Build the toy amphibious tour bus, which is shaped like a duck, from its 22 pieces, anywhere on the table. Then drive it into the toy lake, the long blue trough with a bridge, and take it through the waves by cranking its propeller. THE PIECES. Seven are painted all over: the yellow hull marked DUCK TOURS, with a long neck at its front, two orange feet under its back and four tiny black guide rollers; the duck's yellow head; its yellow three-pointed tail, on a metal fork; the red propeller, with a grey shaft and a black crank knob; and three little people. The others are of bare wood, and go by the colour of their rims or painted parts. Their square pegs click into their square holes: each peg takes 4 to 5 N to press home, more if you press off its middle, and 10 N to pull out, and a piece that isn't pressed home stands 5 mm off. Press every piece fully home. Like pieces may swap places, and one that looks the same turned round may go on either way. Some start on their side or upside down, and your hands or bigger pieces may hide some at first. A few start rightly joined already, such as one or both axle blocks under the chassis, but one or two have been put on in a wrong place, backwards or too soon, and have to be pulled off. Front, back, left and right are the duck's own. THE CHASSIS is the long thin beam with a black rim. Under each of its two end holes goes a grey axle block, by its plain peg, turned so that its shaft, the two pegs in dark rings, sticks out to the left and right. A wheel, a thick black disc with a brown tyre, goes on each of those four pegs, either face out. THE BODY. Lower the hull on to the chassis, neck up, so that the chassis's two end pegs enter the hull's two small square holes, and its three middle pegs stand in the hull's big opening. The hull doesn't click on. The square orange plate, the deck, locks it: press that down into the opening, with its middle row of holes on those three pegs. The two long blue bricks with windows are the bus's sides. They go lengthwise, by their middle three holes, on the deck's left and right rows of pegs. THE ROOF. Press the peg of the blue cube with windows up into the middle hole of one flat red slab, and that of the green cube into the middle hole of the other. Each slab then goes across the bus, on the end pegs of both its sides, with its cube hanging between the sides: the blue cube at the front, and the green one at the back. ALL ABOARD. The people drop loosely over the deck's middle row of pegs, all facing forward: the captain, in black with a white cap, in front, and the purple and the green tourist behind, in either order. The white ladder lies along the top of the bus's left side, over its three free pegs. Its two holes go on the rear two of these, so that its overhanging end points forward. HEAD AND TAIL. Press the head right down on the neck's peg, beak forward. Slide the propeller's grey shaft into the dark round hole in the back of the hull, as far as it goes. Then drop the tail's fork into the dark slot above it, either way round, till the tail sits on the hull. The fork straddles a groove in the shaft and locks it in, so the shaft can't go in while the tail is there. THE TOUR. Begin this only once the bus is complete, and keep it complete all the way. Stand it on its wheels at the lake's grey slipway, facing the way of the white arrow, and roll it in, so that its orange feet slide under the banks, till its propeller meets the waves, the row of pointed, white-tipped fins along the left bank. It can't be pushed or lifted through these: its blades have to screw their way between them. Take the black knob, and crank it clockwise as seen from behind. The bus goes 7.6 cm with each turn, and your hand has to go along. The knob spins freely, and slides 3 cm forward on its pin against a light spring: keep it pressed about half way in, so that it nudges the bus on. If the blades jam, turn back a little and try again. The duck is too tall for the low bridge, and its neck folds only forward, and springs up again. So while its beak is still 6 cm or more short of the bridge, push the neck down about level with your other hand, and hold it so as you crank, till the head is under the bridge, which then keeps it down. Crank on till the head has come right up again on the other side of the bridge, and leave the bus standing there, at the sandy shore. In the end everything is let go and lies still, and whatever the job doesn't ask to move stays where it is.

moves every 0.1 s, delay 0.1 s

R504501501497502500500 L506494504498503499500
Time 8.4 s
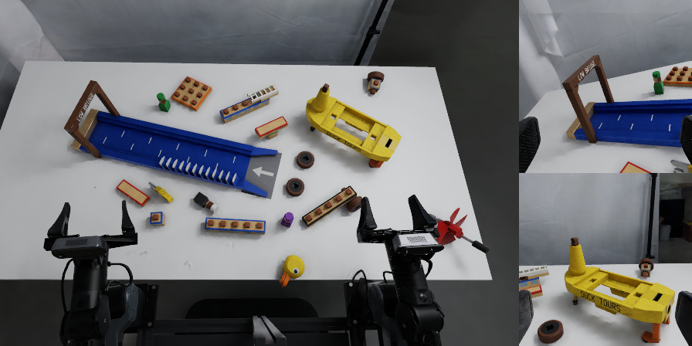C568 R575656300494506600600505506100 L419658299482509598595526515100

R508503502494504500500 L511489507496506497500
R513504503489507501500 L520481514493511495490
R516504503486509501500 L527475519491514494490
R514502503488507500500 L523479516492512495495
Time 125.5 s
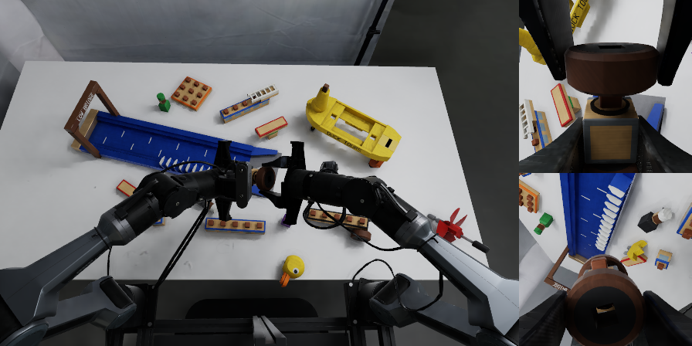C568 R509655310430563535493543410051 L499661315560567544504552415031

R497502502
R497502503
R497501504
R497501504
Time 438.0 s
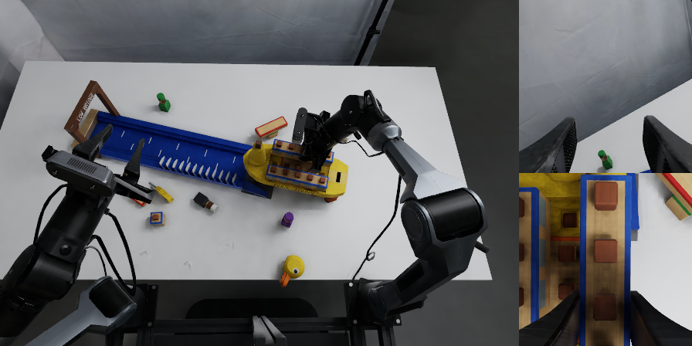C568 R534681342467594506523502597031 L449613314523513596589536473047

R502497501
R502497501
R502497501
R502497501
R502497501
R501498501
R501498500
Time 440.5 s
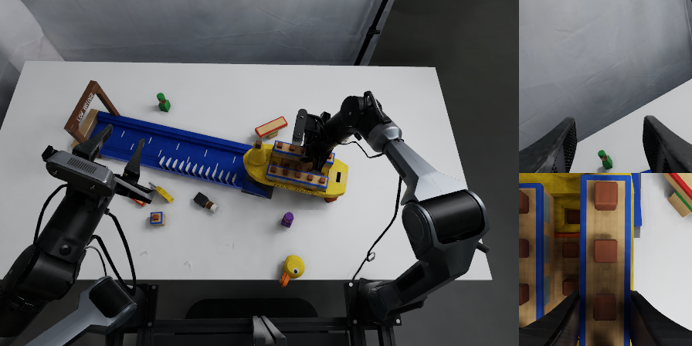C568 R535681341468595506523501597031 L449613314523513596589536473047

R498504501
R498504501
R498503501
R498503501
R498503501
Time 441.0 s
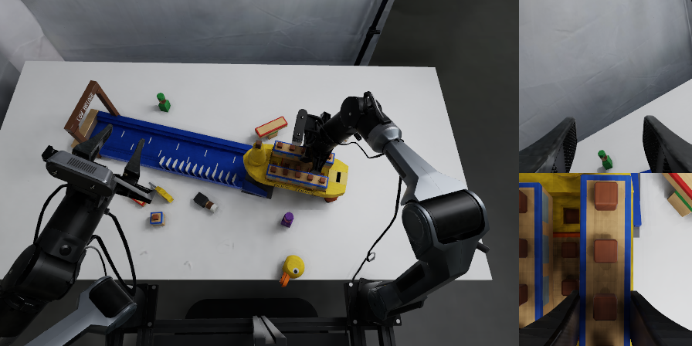C568 R535681341468595506523501597031 L449613314523513596589536473047

R498503501
R498503501
R497503500
R498503500
R498503500
R499502500
R498502500
R498502500
R498502500
R499502501
R499502501
R499502500
R499502500
R499502501
R499502501
R499502500
R499502500
R499502500
R499502500
R499502500
R499502500
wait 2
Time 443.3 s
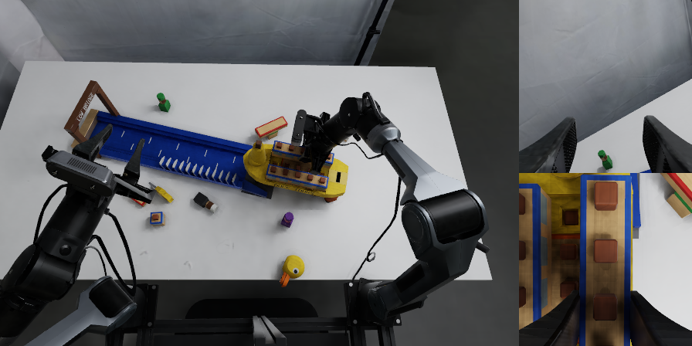C568 R534681342468595507523501597031 L449613314523513596589536473047

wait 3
R500497501
R500494501500499501490
R500495501
R500497501
R500500501
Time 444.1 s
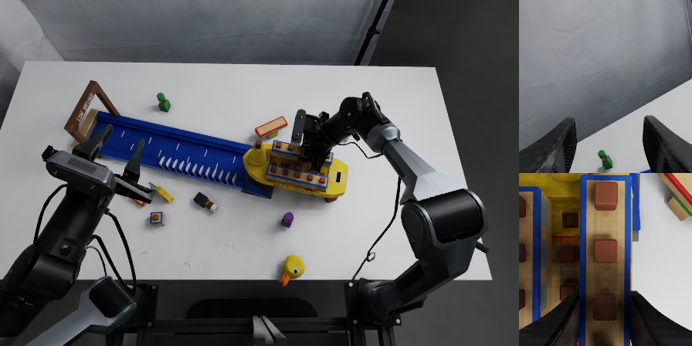C568 R534681342467594507522500597031 L449613314523513596589536473047

R501502501
R501502501
hold
hold
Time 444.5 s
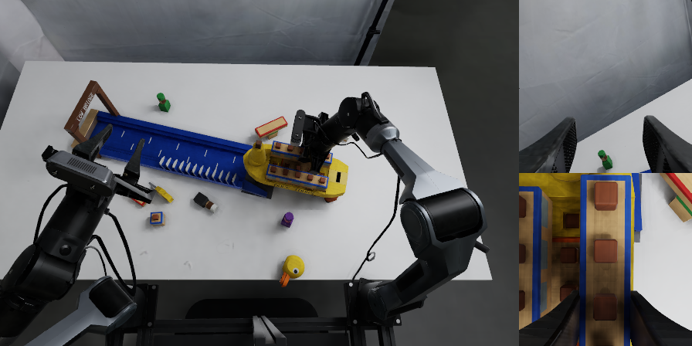C568 R534682342467594506522501598031 L449613314523513596589536473047

R502499501
R502499501
hold
R501496500
R502493501
R502494501
R502495501
R503499500
R503501500
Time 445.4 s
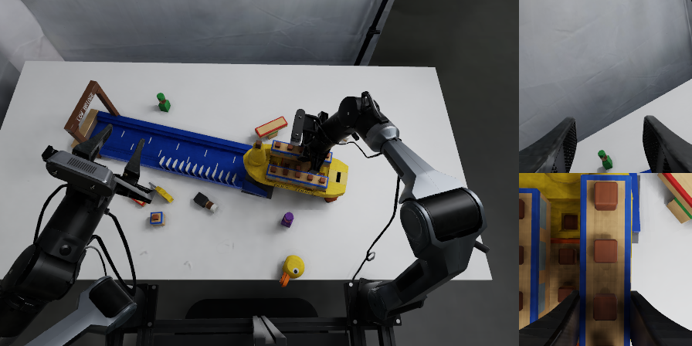C568 R534682342467594507522501598031 L449613314523513596589536473047

R502501500
R503500499
R503500499
R502500499
R502500499
R503500500
R502500500
R502500500
R502500500
R502500500
R502500500
R502500500
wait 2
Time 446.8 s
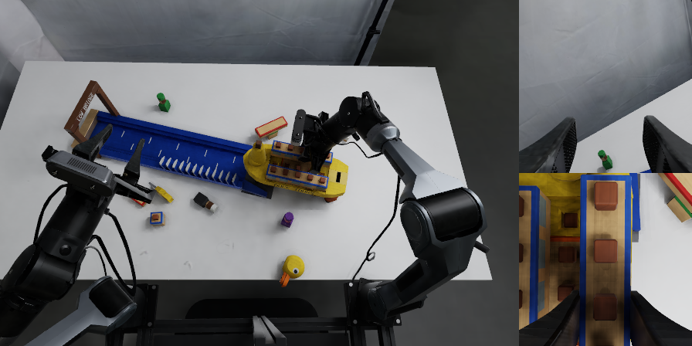C568 R534682342467594507522501598031 L449613314523513596589536473047

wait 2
R500500499500501499490
R500500498
R500501498
R500503498
R500503499
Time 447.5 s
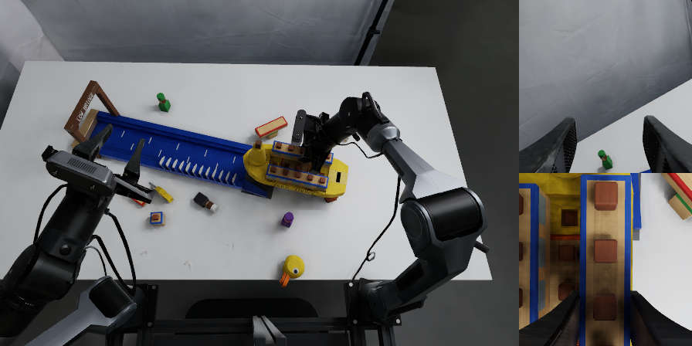C568 R534682342467594506522502597031 L449613314523513596589536473047

R500503500
R500503502
R500504502
R500505502
R500506502
R500506502
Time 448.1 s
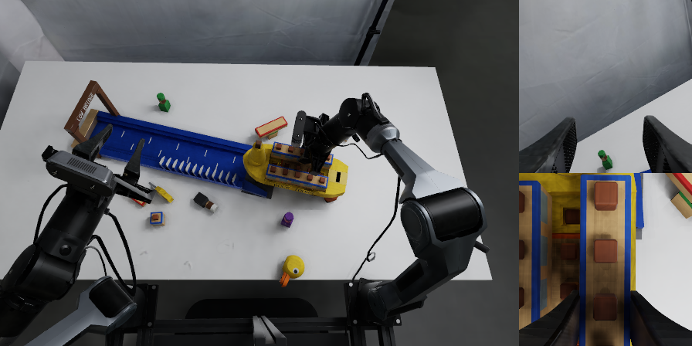C568 R534683341467594506523502597031 L449613314523513596589536473047

R501505501
R501505499
R501505497
R499505499
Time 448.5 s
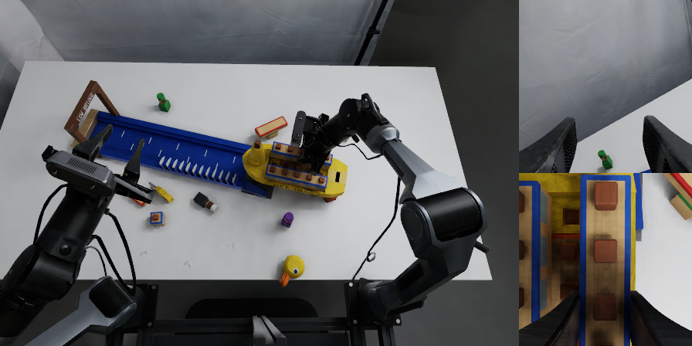C568 R534683342467594506523501597031 L449613314523513596589536473047

R497505502
R500505504
R503505506
R506505503
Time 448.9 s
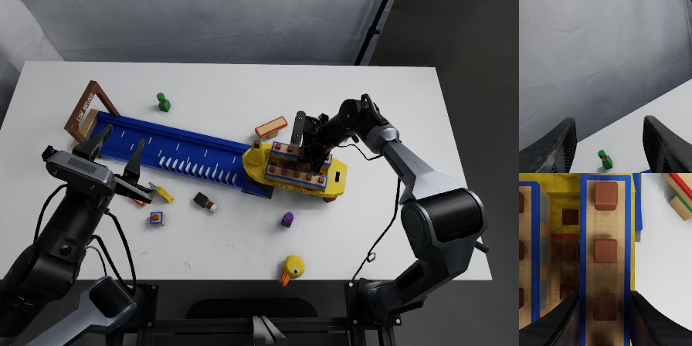C568 R534683342467594507523501597031 L449613314523513596589536473047

R506505499
R503505496
R499505494
R499503497
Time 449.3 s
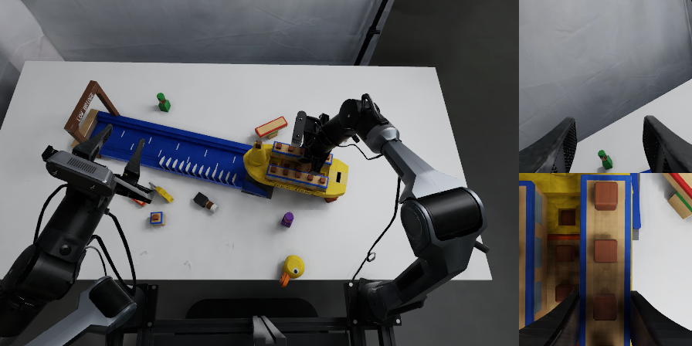C568 R534684342467594507523501597031 L449613314523513596589536473047

R500501500
R503510497498499497490
R506519494496498496490
R508524490494498494490
R510530486491497493490
R512537482489496492490
R514543479487496490490
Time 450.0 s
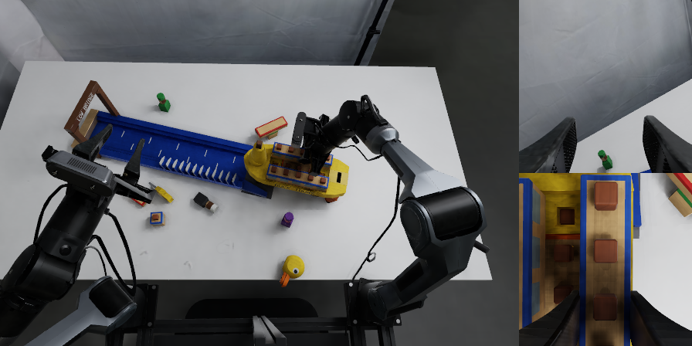C568 R535684342467594507523501597031 L449613314523513596589536473047

R517547476486495489490
R519550473484495488490
R500500500500500500490
R500500500500500500490
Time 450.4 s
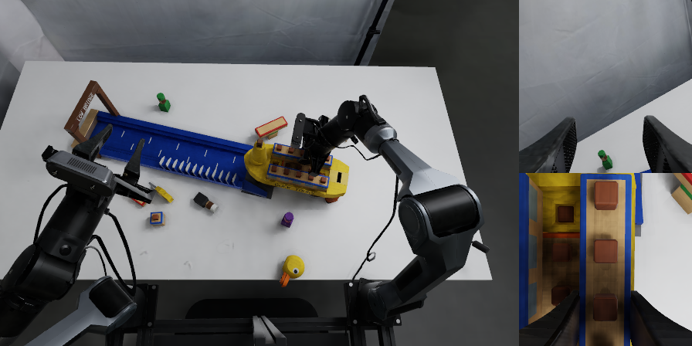C568 R535686342468595506523502597031 L449613314523513596589536473047

R502506498
R503506498
R503506498
R503506498
R503506498
R502506498
R502506498
R502506498
R502505498
R503505498
R502506498
R502506498
R503506498
R502506498
R502506498
R502505498499499498523
R502506498499499498523
R502506498499499499519
R502503498
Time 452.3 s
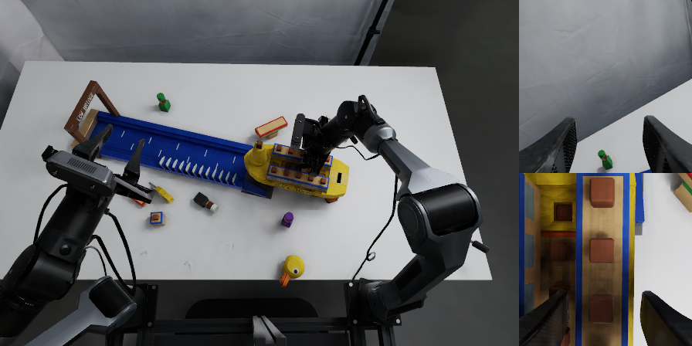C568 R535687342468595505523502597051 L449613314523513596589536473047

R502501499
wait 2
R503494499
R505488499
R508478499
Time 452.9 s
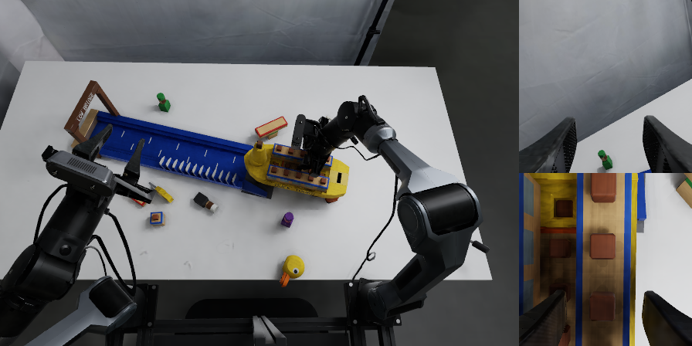C568 R535687342469595505522503597053 L449613314523513596589536473047

R510467499
R507460507504503499505
R503458513506505499505
R496463524508511499512
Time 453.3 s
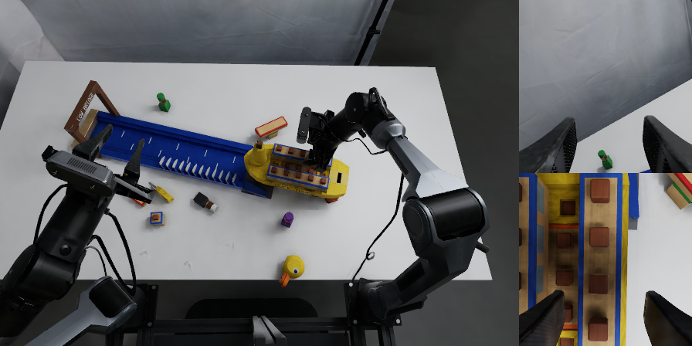C568 R538679343469595506523502597056 L449613314523513596589536473047

R491467530509515500510
R491476525507513500505
R486483527506515501513
R482488533507519502513
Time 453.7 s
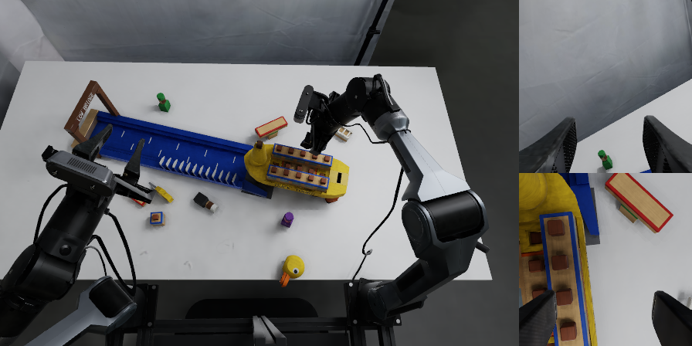C568 R536669351470594517536495593069 L449613314523513596589536473047

R478492537507524504519
R476494538507525505513
R475502534505525505513
R474508531503525505508
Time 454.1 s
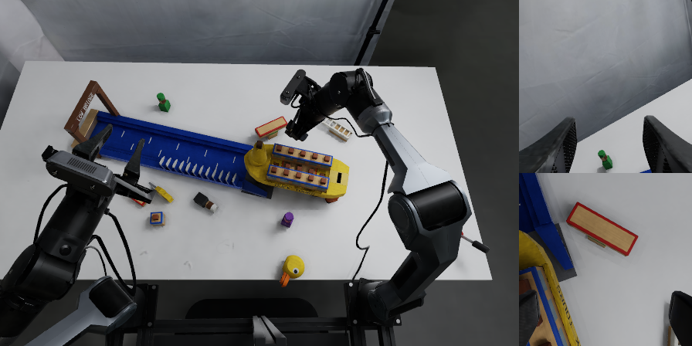C568 R529669361473592528558492581092 L449613314523513596589536473047

R474518525501525505505
R475523520500523505500
R481518515500517504500
R485517510500513502500
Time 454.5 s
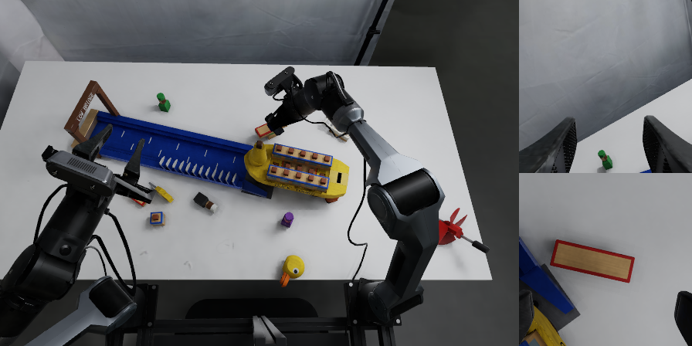C568 R522677367478592532578496563099 L449613314523513596589536473047

R489514507501510501500
R490513506501508501500
R491512505501507501500
R492510503500505501500
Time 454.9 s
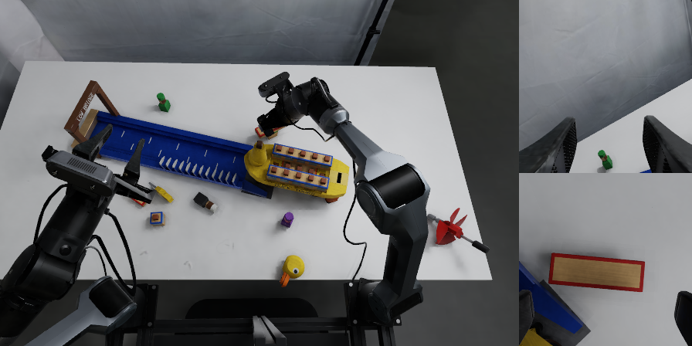C568 R520683368481593532584498554099 L449613314523513596589536473047

R494508502500504500500
R495506501
R496505501501502500500
R496504501
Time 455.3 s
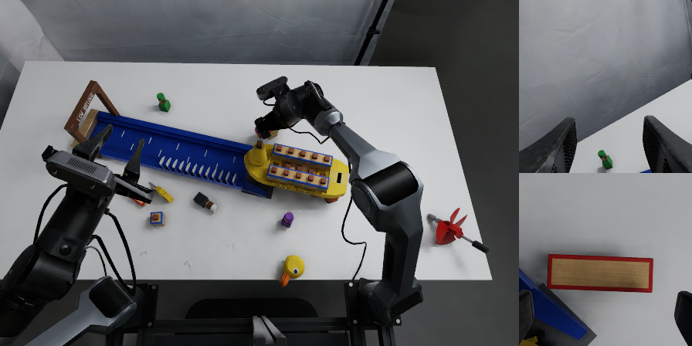C568 R519687368483594531587499550099 L449613314523513596589536473047

R496506501501502500500
R496505501
R496502501
R497499501
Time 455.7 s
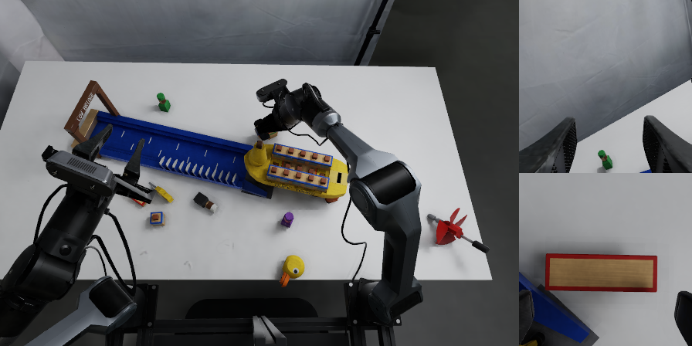C568 R519690367484594530588500548099 L449613314523513596589536473047

R497497502
R497497502
R497497502
R497497502
R497497502
R496496502
R496496502
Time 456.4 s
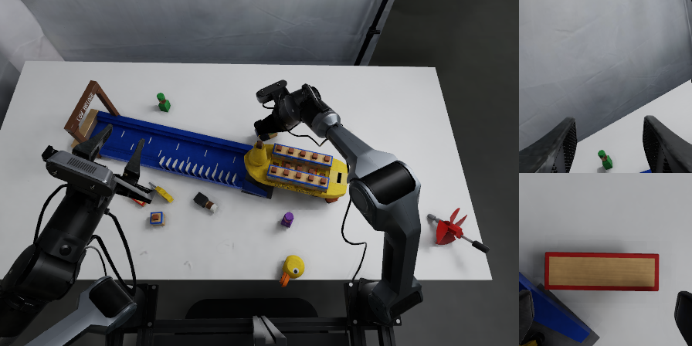C568 R519690367484594530588500548099 L449613314523513596589536473047

R497496502
R498496502
R498496502
R498496502
R498497502
R498497502
R498497502
R498497501
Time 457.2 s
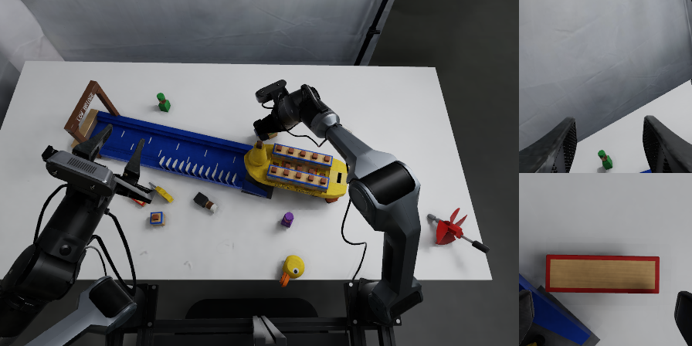C568 R518690367484594531588499548099 L449613314523513596589536473047

R498497501
R498497501
R498497501
R498497501
R498497501
R499497501
R499497501
R500498501
R500498501
R500498501
R500498501
R500498501
R500498501
R500498501
R500498501
R500498501
R500498501
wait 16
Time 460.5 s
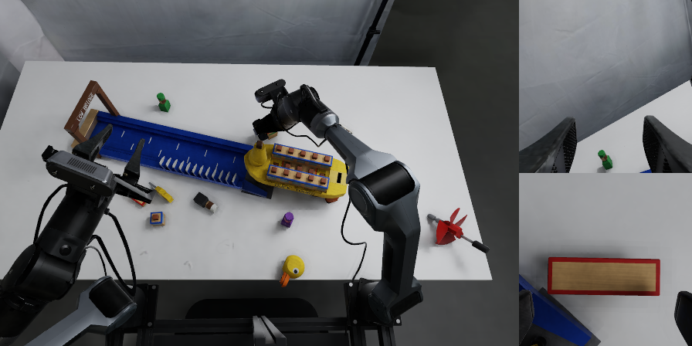C568 R518690368484593532588499548099 L449613314523513596589536473047

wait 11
R499502502
R498505504
R497508505
R497512505500501500500
R498515504
R498516504
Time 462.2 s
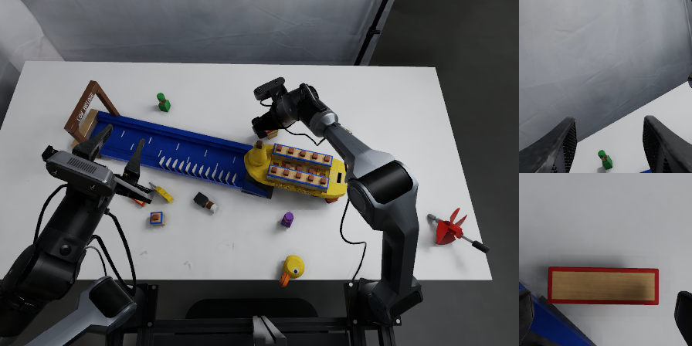C568 R517690369483593533588499548099 L449613314523513596589536473047

R498514503
R498513503
R498512503499501501500
R498511501
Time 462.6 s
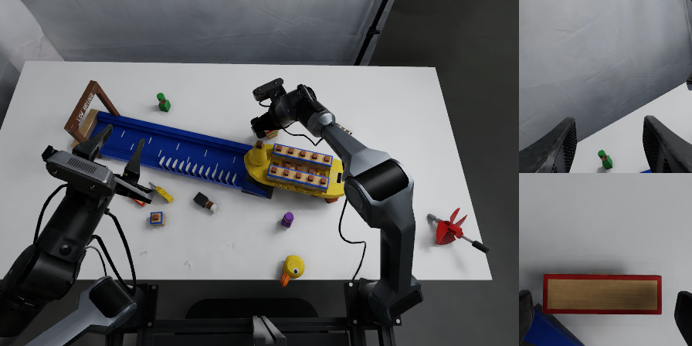C568 R516692371483593534588499548099 L449613314523513596589536473047

R499509500
R499509499
R500509498
R500509497
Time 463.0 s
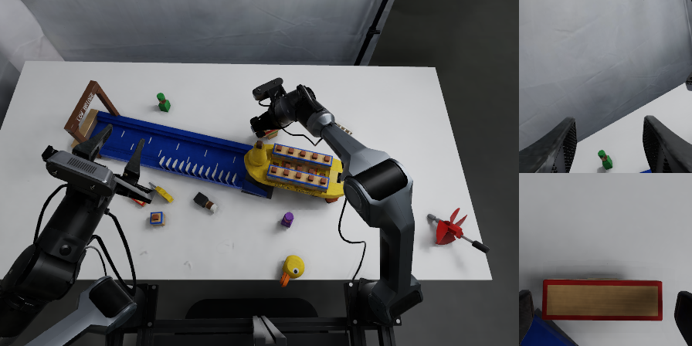C568 R516692371483592535588499548099 L449613314523513596589536473047

R499509497
R499509497
R499509497
R500509498
R500509498
R500508498
R500507498
R500506498
R500506498
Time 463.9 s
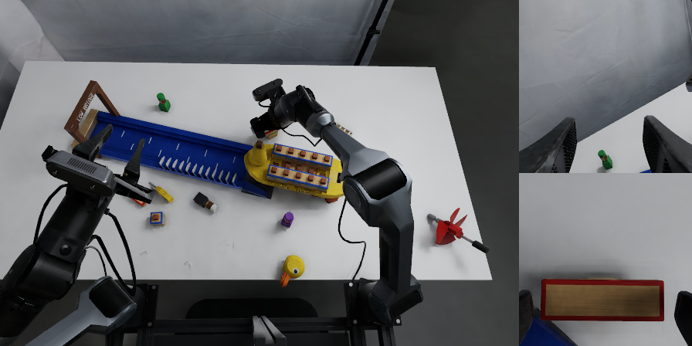C568 R516693371483592534588499548099 L449613314523513596589536473047

R499505498
R499505498
R500505498
R500505498
R500505498
R500505498
R500504498
R500505498
R500504498
R500504498
R500504498
R500504498
R500504498
R500504498
R500504498
R500503499
R500502499
R500502499
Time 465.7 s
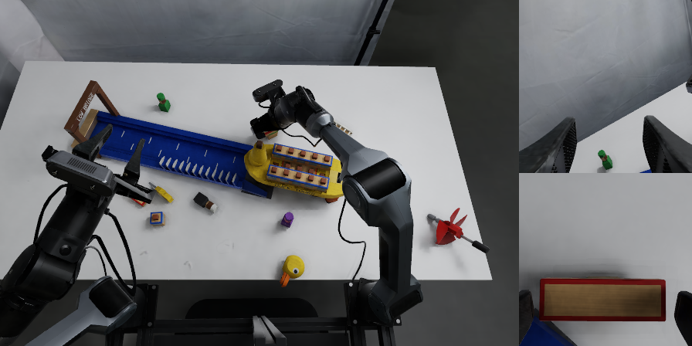C568 R516694371483593534588499547099 L449613314523513596589536473047

hold
R500502499
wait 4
R499504499
R499507500
R498509501
R498511502499500499500
R498510503
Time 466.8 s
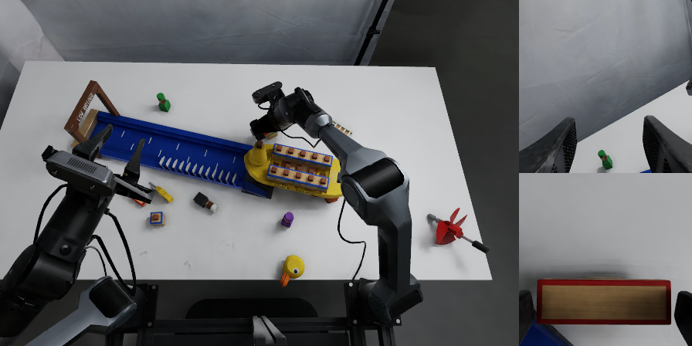C568 R516696371483593533588499547099 L449613314523513596589536473047

R498508504
R498503504
R498500504
R498498504
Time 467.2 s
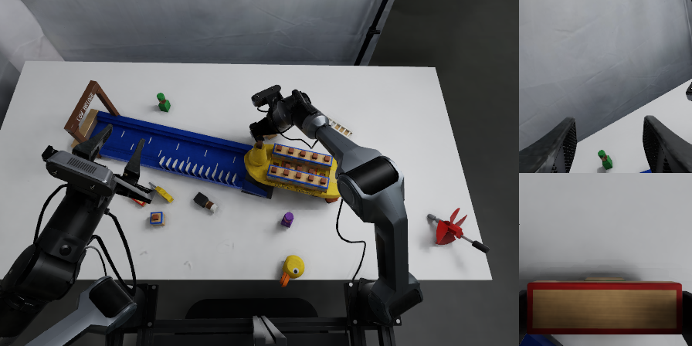C568 R516700371484594531588499547099 L449613314523513596589536473047

R498497504
R499496504
R498496503
R499496503
R499496503
R499496503502500500460
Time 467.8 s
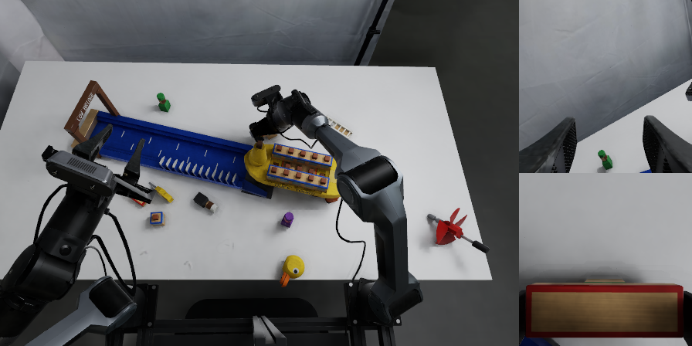C568 R516701372484594531588499547099 L449613314523513596589536473047

R499496503502500500460
R499496503502500500460
R499497502501499500460
R499497502501499500460
